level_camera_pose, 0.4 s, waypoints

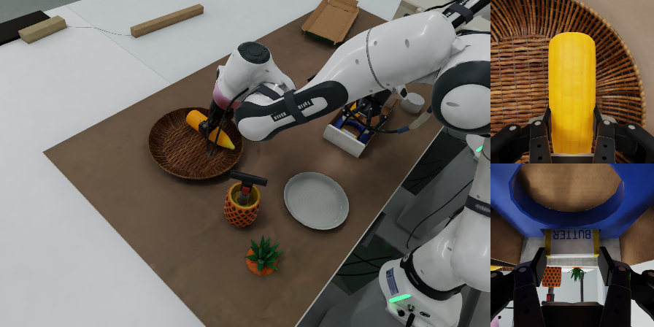R 434 708 709, -47 66 -58, 79 2 -61, 59. L -8 728 676, -24 95 19, 63 0 78, 45. Camera 761, 11 79 61, 99 -13 0
R609677427453566442579502439059 L498682419476595519563500578045

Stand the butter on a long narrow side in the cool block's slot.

R604678422454567441579500439025 L498682419476595519563500578006
